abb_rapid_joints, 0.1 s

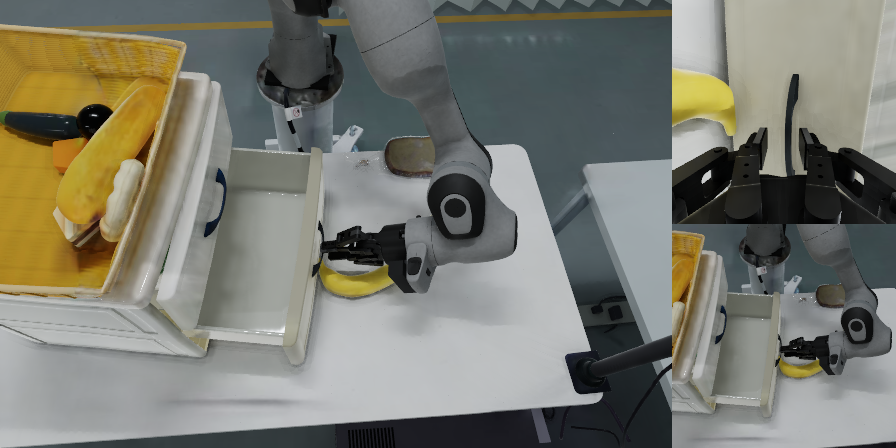R joints 24 52 15 -85 -57 82 14, 557 156 94, 0 -90 -43, 2 -43 90, 29. Camera 909 195 865, -47 -5 -88, -11 99 1
MoveAbsJ [23.8,51.8,14.6,-85.3,-56.9,81.5,13.7], vmax, fine, tool0;
g_MoveTo 29.1;

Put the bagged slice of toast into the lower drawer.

MoveAbsJ [26.5,48.5,17.3,-90.2,-57.0,80.4,16.4], vmax, fine, tool0;
g_MoveTo 49.0;
